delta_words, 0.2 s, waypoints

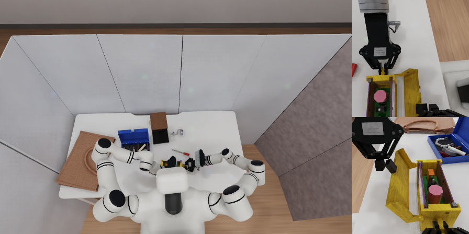R 79 1348 385, -72 69 2, 3 0 100, 8. L -11 1286 289, 33 94 -2, -3 -1 -100, 0. Camera 1395, 2 87 49, 100 -2 0

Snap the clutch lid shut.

R right 0 close 8 L right 2 up 12 away 31 tipaway 1
